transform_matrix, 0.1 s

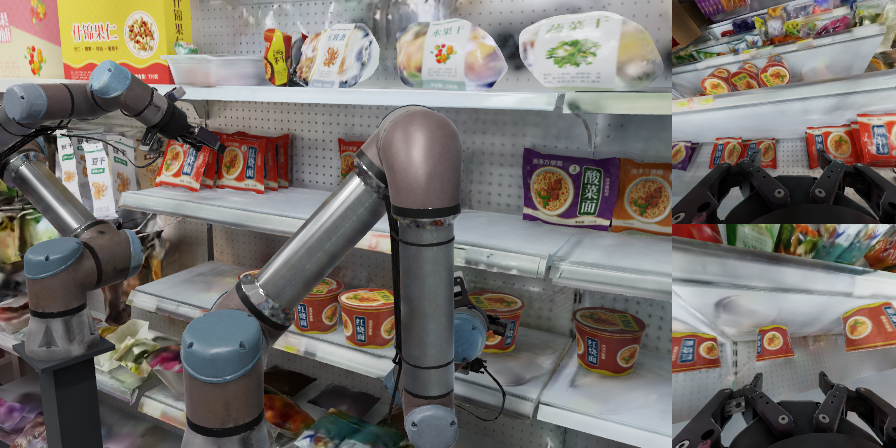R 582 -368 138, 86 45 -24, -43 89 13, 88. L 373 241 448, 83 2 -55, -2 100 0, 87. Camera -473 -996 632, 70 68 -24, 70 -72 0
right matrix: -0.271 -0.428 0.862 0.582 0.013 0.894 0.448 -0.368 -0.962 0.133 -0.237 0.138; gripper: 0.088
left matrix: -0.553 -0.019 0.833 0.373 -0.010 1.000 0.016 0.241 -0.833 0.001 -0.553 0.448; gripper: 0.087

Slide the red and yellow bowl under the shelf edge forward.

right matrix: -0.243 -0.418 0.875 0.593 0.068 0.893 0.446 -0.457 -0.968 0.168 -0.189 0.120
left gripper: 0.088
